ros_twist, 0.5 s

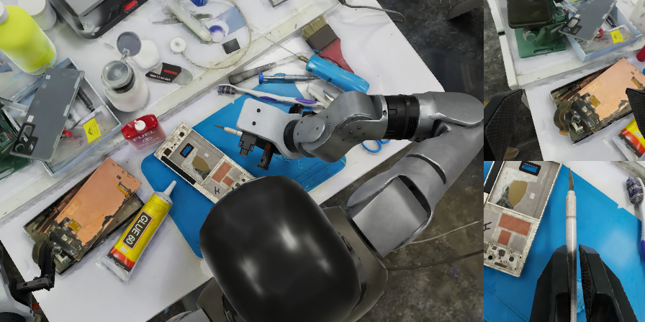R 206 -96 63, 47 36 -81, 61 -79 0, 7. L 233 285 174, 76 -28 -59, -34 -94 2, 82. Camera 36 41 1007, 15 -10 -98, -55 -83 0

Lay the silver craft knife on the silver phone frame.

right_twist: {linear: {x: 0.039, y: 0.121, z: -0.017}, angular: {x: 0.02, y: 0.01, z: 0.40}}
right_gripper: {position: 0.000}
left_twist: {linear: {x: 0.000, y: 0.000, z: 0.000}, angular: {x: 0.00, y: 0.00, z: 0.00}}
left_gripper: {position: 0.082}
